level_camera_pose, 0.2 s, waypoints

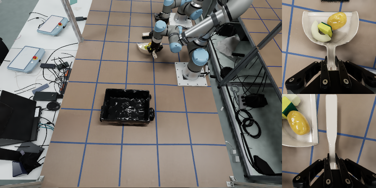R 253 959 1214, 0 100 1, -17 -1 99, 23. L 154 942 914, -2 99 11, 98 0 18, 31. Camera 1018, 4 88 47, 100 -5 0
R563740554500600501483499599023 L539736479498599511598500518031

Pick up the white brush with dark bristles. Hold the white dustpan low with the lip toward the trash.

R563740554500600500483500599000 L539736479498599511598500518000
